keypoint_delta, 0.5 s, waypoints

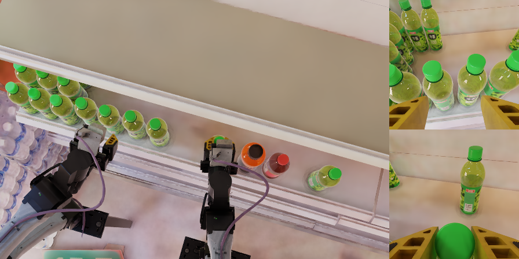R 74 1297 252, 4 30 95, 100 0 -4, 30. L -245 1245 261, 33 50 80, 92 -1 -38, 50. Camera 1495, 0 98 22, 100 0 0

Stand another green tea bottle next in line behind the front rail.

R499472500531501498471501500 L500500500496500502504500498
